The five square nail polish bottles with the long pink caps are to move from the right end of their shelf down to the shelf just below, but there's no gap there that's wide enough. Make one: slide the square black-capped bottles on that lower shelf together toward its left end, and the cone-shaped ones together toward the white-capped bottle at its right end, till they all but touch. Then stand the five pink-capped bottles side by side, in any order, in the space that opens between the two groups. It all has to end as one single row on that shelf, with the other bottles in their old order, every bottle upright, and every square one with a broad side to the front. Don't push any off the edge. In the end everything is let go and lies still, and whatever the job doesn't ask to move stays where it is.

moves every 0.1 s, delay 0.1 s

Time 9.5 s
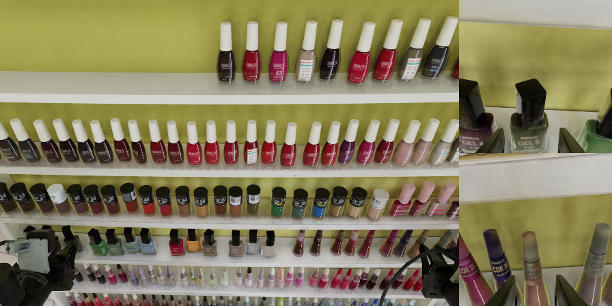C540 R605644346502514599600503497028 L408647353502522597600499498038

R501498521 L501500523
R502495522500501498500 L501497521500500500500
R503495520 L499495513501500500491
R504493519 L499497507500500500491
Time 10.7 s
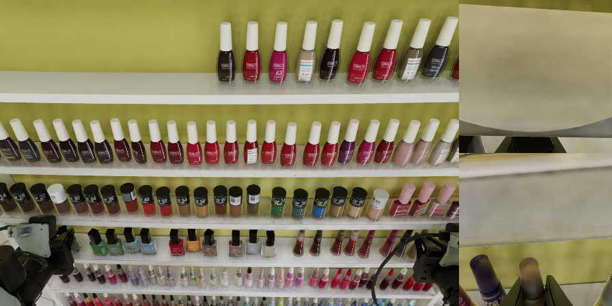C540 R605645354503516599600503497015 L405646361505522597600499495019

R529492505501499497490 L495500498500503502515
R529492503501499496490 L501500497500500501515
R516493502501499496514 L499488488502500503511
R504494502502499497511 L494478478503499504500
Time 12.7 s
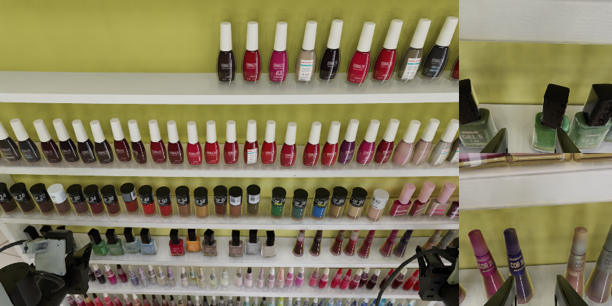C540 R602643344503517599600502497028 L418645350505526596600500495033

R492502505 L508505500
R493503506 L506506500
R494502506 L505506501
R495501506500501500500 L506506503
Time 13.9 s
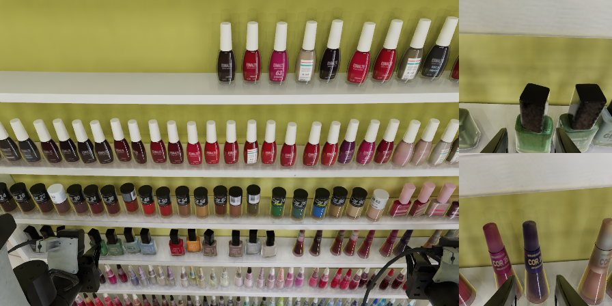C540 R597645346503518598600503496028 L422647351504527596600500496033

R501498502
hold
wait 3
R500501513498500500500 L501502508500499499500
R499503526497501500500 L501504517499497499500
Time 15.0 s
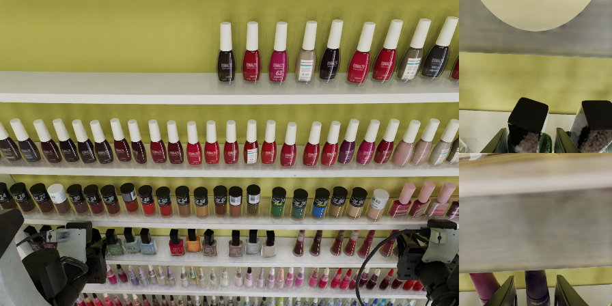C540 R597645355502520598600502497028 L424649357503530595600499497033

R500499502500500500482 L500494505502500500478
R500499501500500500484 L500495504502500500480
R504497500501499500493 L495493503503500500490
R508496498501498500494 L490491502504500500491
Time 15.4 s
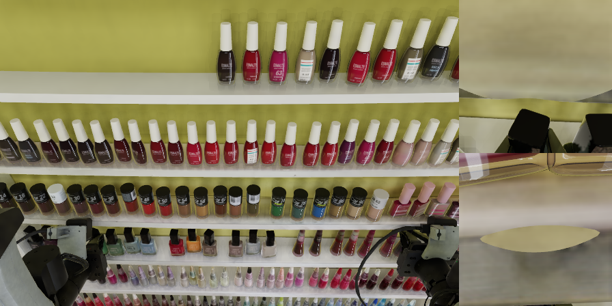C540 R597644356503519598600502497015 L423648358502529596600499498019

R516497495501498500494 L483492503503499500491
R523499492500498500495 L478493504503498500490
R528500493499499499504 L476494505502497500490
R527500495499500498490 L479497506
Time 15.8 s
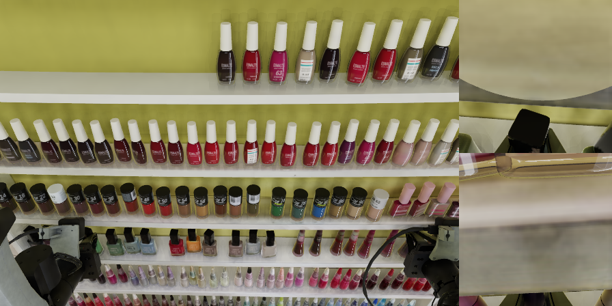C540 R602644355503519598600503497015 L418648359499528596600499501019

R511500497499499498514 L481497505500500501490
R497501496500499499511 L482496504
R497490487502499497507 L491496502501501502515
R502478477503499496500 L500495501502501502515
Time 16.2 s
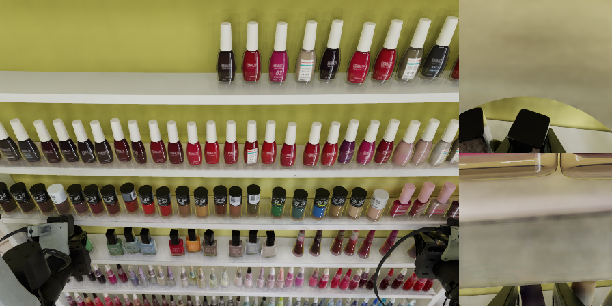C540 R606644355504518598600502496025 L413648360497529596600498503021

R505469471504499495500 L504495500502501502511
R500464477506499494500 L501484490504501503500
R492470482506500494500 L499472480506501503500
R484484484502500497500 L498466476506501503500
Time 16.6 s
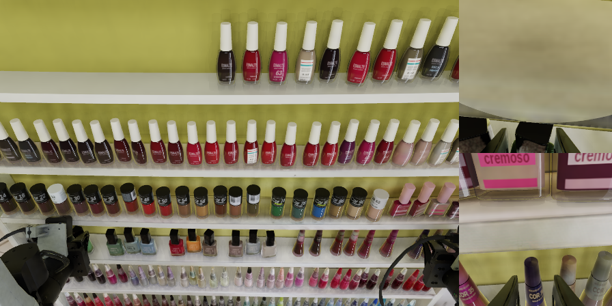C540 R605639348505516599600500495025 L413648358498528596600498503033

R481504488498500500510 L508464481507503503500
R479513494496499501510 L517471484506506503500
R484513496497499501506 L519483487503506502500
R484514494496500502500 L522499492500506501500
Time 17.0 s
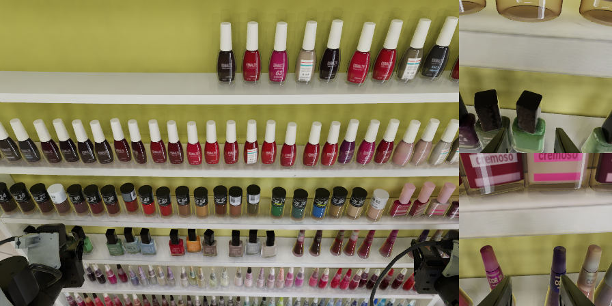C540 R600639346503517599600501497034 L414643351497526596600499503033

R484512494497501501500 L523505497499505501500
R485507495 L519509498498504501500
R485509498 L519510496498503501500
R486510500497501501500 L518505497
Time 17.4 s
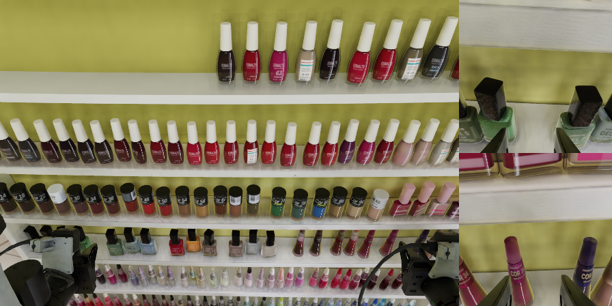C540 R594642346502518598600501498035 L422645349503529596600499497033

R486511502497501501500 L518501498500502501500
R491508501 L512500497
R497506499 L508501499
R501503499 L507503500
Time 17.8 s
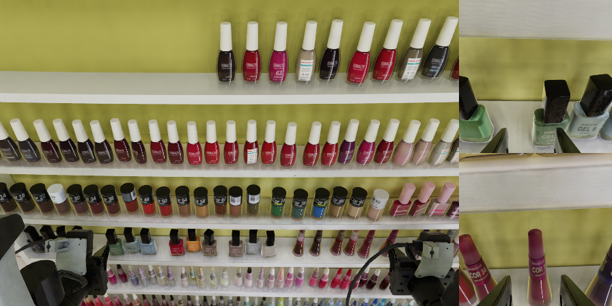C540 R589645347501520598600501498035 L428646350506530595600499494033

R501501499 L507503501
L506502503502500500500
L505499506
L506499507
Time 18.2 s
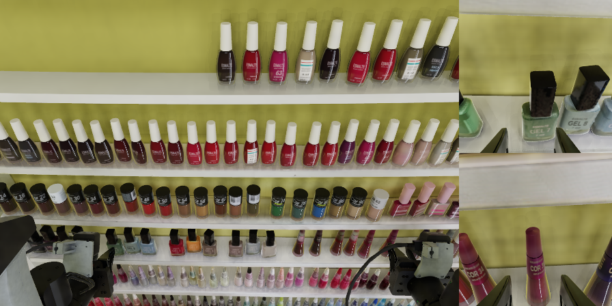C540 R590645347502520598600501497035 L430648349506531595600499494033

L505497506
L502496504
L499496503
L499495502
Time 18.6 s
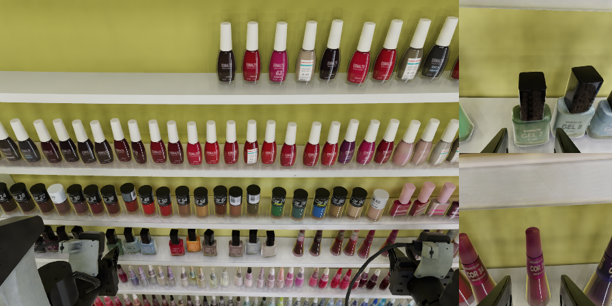C540 R590645347503520598600501497035 L432649350507530595600499493033

L499495502
L499495502
L500496502
L500497502
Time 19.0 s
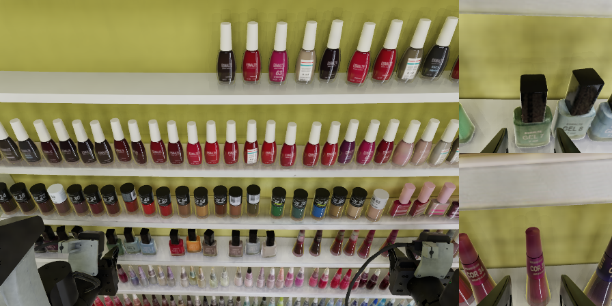C540 R590645347503520598600501497035 L432649351506529595600499494033

L500498501
hold
hold
hold
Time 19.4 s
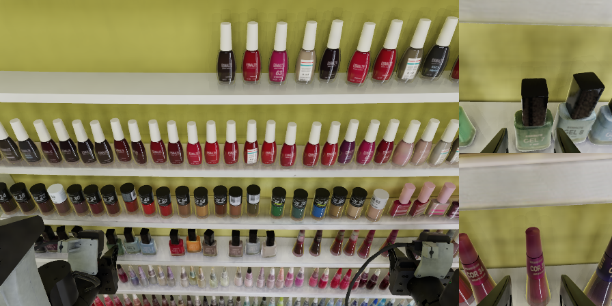C540 R590645347503520598600501497035 L432648351506529596600499494033

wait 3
R500501505 L502500509
R499502511499501500500 L503501518499499500500
R499501519 L503500522
R502498526499501500500 L501498520500499500500
R504495527500501500493 L499496513501499500492
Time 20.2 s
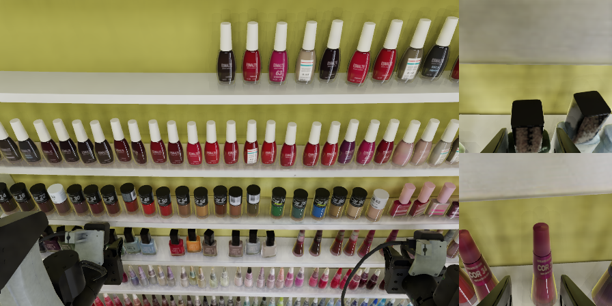C540 R588647350502523597600502497035 L433648357506529596600500494033

R504492525502501499493 L499497507501500500492
R504489519503501499491 L499501501500500500480
R503491513503500499494 L500501501499500500483
R503494508502500499483 L496500500500501500492
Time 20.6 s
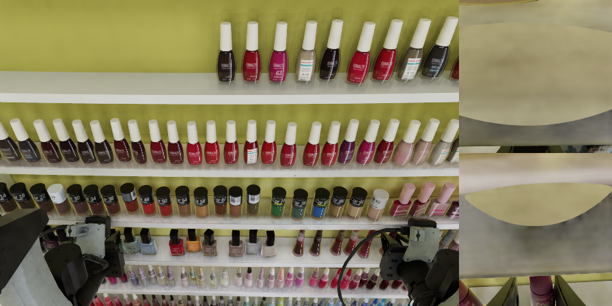C540 R588646355503523597600502497025 L433646359506527596600500494017

R503494508502500499485 L492499499500502499494
R506492506502499500493 L485499500501504500494
R510490504503498500494 L480499502501506501494
R522492501503498500494 L477500502500505502490
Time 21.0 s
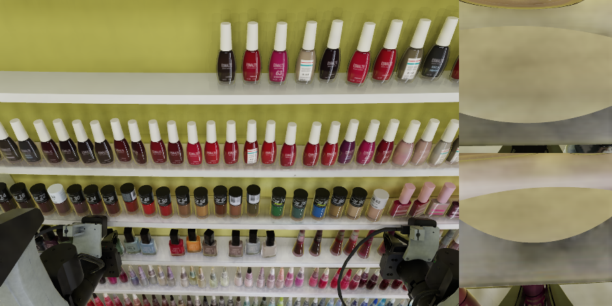C540 R588646356503523597600502497015 L430646359506526596600499494016

R532493498502498499494 L478501501499504502490
R536494499 L481503500498503502504
R531494502501499497490 L482502501499502501500
R512495503501499497514 L493501500499502501514
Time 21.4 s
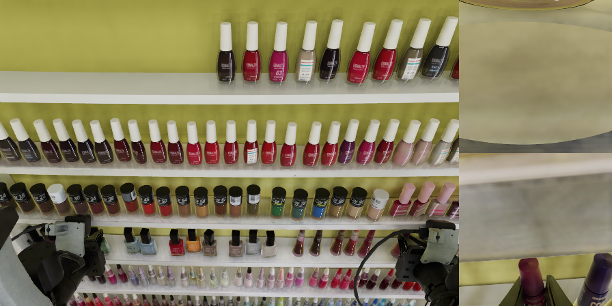C540 R596646354503523597600503496015 L423646360506526596600500494016

R498495503502499498510 L504501499500502500514
R500478489504499496507 L500485485503500502509
R506462474507499494500 L492469471505499503500
R498464473506500495500 L498476466502494501500
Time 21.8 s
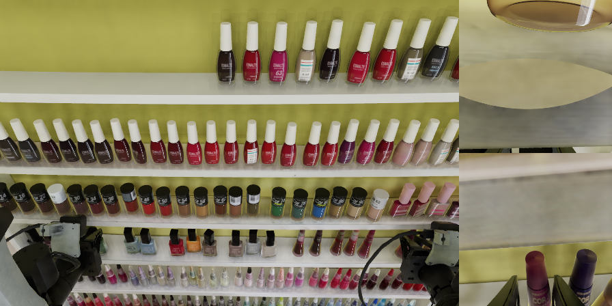C540 R597646351503523597600503496025 L422645358506525597600500494028

R493463481507501494500 L504477474502490501500
R483487490502500497500 L514498484498491500500
R477504496498499499500 L524512491495495499500
R476510501497499500500 L525516496495497499500
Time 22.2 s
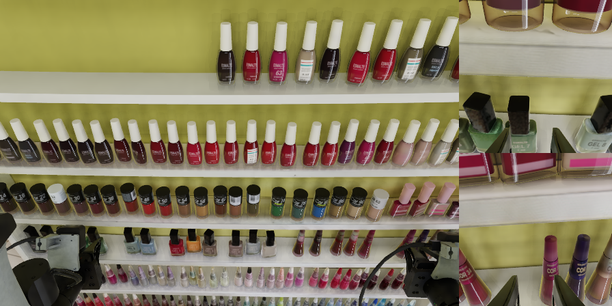C540 R593641344504521598600501496025 L426642350502525597600500498028

R485509501 L514516495495497499500
R487507500 L513514496496495499500
R486503500499502500500 L513508498498494500500
R483502501 L516507499498494500500
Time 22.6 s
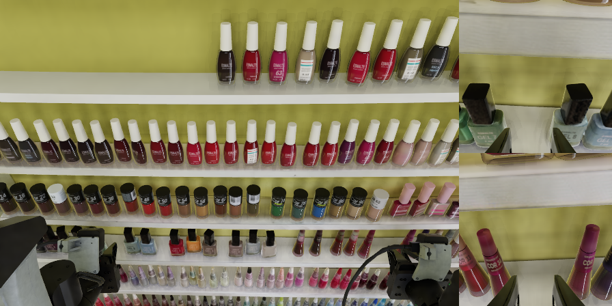C540 R586644344502524597600501498025 L434645349501528596600500499028

R486501501 L512505500499494500500
R491502502 L506506502499494500500
R495503504 L503508502499495500500
R496503505 L501508502499497500500
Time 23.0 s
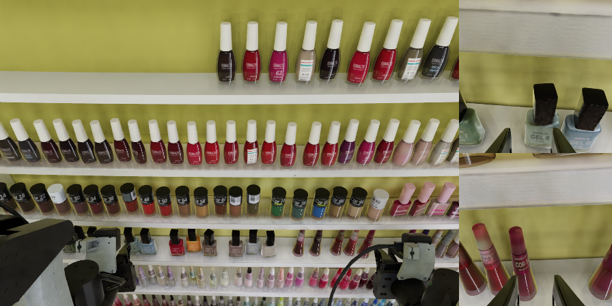C540 R580644345502524597600501498025 L440645350498527596600499502028

R497501506 L502508502
R497499508 L503507503
R497498509 L505506503500499501500
R498496510 L503506502
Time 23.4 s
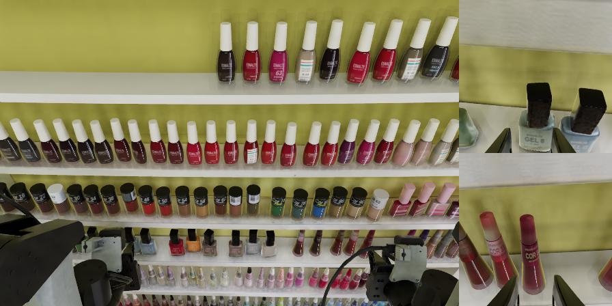C540 R577647345502527596600502497025 L442647351497527596600499504028

R501495509 L501505500
R503494508 L499503500
R503494507 L499502500
R503493507 L499502500
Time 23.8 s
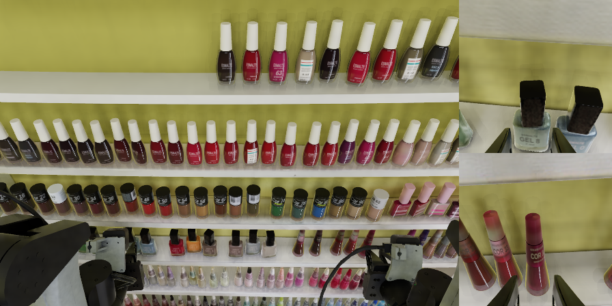C540 R577647346503527596600501497025 L442648352496527596600500504028

R502493507 L499502499
R502495505 L499502499
R501496503 L499502499
R501498502
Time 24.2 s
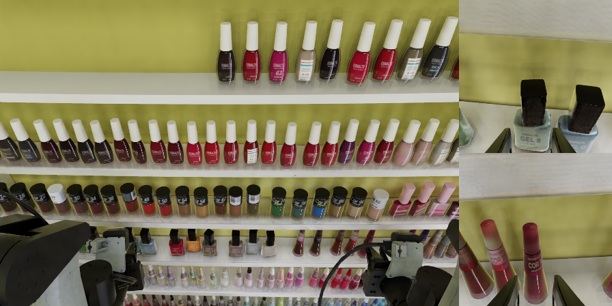C540 R577646347503525597600501497025 L442648352496527596600500504028

hold
hold
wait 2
R499501511499500501500 L497501510
R498502523498500501500 L494503521498500500500
